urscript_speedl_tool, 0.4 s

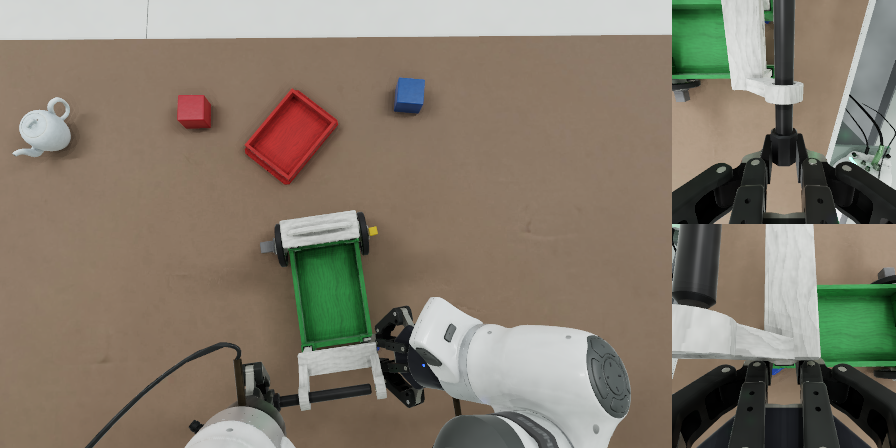R 51 707 -113, -57 82 -7, -13 0 99, 23. L -92 614 -165, -1 100 -1, 14 -1 -99, 22. Camera 873, 0 99 12, 100 0 0

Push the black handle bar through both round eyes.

speedl(in_tool([0.000, 0.000, 0.000, 0.00, 0.00, 0.00]), a=5) # right
rq_move(255) # right
speedl(in_tool([0.015, 0.001, 0.000, 0.00, 0.00, 0.00]), a=5) # left
rq_move(254) # left
